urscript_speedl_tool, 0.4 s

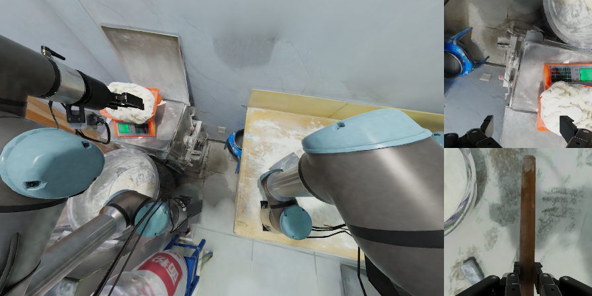R 634 629 149, 0 100 -1, 5 -1 -100, 21. L -317 342 300, 1 89 46, -100 0 1, 87. Camera 754, 0 92 39, 100 0 0

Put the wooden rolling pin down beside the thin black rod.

speedl(in_tool([0.072, 0.194, -0.001, 0.00, 0.00, 0.31]), a=5) # right
rq_move(255) # right
speedl(in_tool([0.000, 0.000, 0.000, 0.00, 0.00, 0.00]), a=5) # left
rq_move(0) # left
